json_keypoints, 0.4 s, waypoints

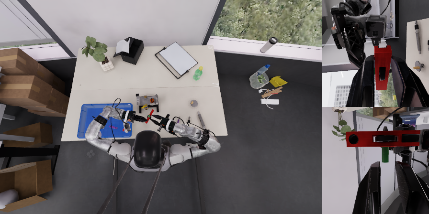R 190 -4 305, 40 87 -28, -91 42 1, 17. L 182 37 275, -17 -98 -8, 3 7 -100, 18. Camera 19 -43 1053, 30 0 -95, 3 -100 1
{"right": {"points": [142.6, -108.3, 338.9, 207.4, -11.4, 304.7, 173.4, 4.2, 304.9]}, "left": {"points": [202.4, 154.4, 283.6, 182.5, 37.9, 255.7, 181.3, 35.2, 293.4]}}

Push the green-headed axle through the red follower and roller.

{"right": {"points": [140.2, -117.2, 343.3, 204.2, -19.8, 309.1, 170.3, -4.6, 309.1]}, "left": {"points": [223.8, 147.0, 308.5, 220.6, 47.4, 240.6, 219.3, 35.9, 262.0]}}
